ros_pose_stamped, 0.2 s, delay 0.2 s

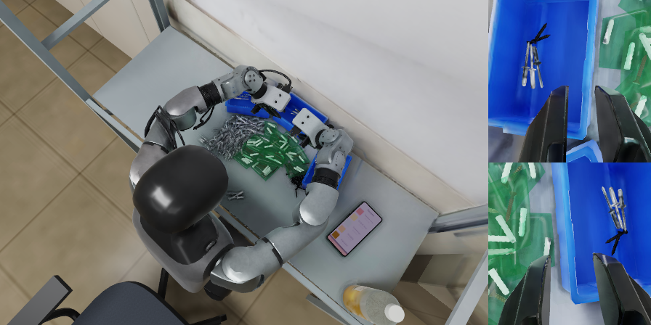R 407 -25 76, 19 57 -80, 98 -3 21, 24. L 406 64 77, 24 -60 -76, -97 -10 -22, 16. Camera 30 -128 881, 23 20 -95, 67 -74 0
right_pose: {position: {x: 0.4069, y: -0.0249, z: 0.0758}, orientation: {x: -0.660, y: -0.682, z: -0.286, w: 0.137}}
right_gripper: {position: 0.0244}
left_pose: {position: {x: 0.4061, y: 0.0638, z: 0.0771}, orientation: {x: 0.674, y: -0.654, z: 0.314, w: 0.142}}
left_gripper: {position: 0.0158}

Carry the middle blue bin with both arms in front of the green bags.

right_pose: {position: {x: 0.4086, y: -0.0253, z: 0.0697}, orientation: {x: -0.660, y: -0.681, z: -0.286, w: 0.137}}
right_gripper: {position: 0.0259}
left_pose: {position: {x: 0.4055, y: 0.0624, z: 0.0708}, orientation: {x: 0.673, y: -0.652, z: 0.318, w: 0.147}}
left_gripper: {position: 0.0262}
